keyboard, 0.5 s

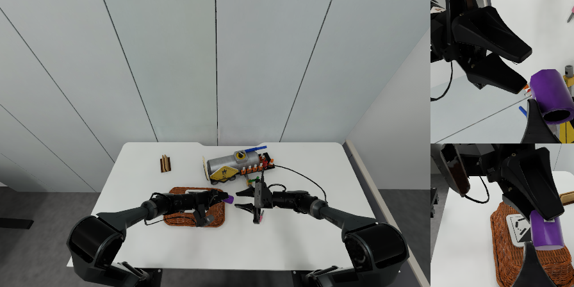R 76 721 310, -92 35 17, 17 -4 99, 39. L 18 726 323, 89 37 28, -41 90 11, 30. Camera 955, -1 77 63, 100 2 0

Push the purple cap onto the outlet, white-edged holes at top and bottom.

R> a30 f12 w6 x1 L> x30
